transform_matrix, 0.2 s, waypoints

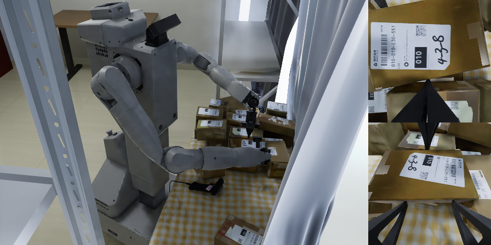R 513 256 134, -40 65 -65, 85 53 0, 89. L 428 385 142, 13 -39 -91, -94 -35 2, 0. Base. Camera 868 -1020 1225, -44 70 -56, 85 53 0
right matrix: -0.341 0.850 -0.401 0.513 0.553 0.526 0.646 0.256 0.760 -0.001 -0.650 0.134; gripper: 0.089
left matrix: 0.324 -0.937 0.129 0.428 -0.854 -0.348 -0.387 0.385 0.408 0.015 -0.913 0.142; gripper: 0.000
base: 0.000 0.000 0.000

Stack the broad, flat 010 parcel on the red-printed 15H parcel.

right matrix: -0.338 0.837 -0.430 0.513 0.512 0.547 0.663 0.256 0.790 0.004 -0.613 0.164
left matrix: 0.298 -0.942 0.152 0.428 -0.842 -0.334 -0.424 0.385 0.451 -0.001 -0.893 0.172
base: 0.000 0.000 -0.001
